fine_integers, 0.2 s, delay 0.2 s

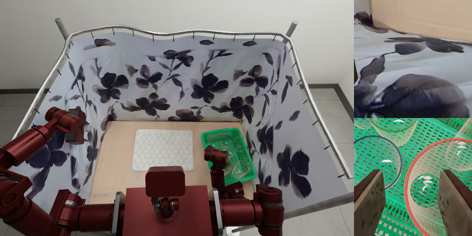R 336 -317 166, 25 -45 -86, -81 -58 6, 32. L 381 390 450, 28 0 -96, -96 -1 -28, 74. Camera -106 -15 1338, 53 -3 -85, -4 -100 2
33629,-31727,16570,24747,-12489,6346,3198,38092,39011,44969,-20797,20607,-2911,7397

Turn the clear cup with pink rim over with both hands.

33738,-32527,14316,24705,-12547,6371,3200,38074,39014,44953,-20800,20609,-2907,7397
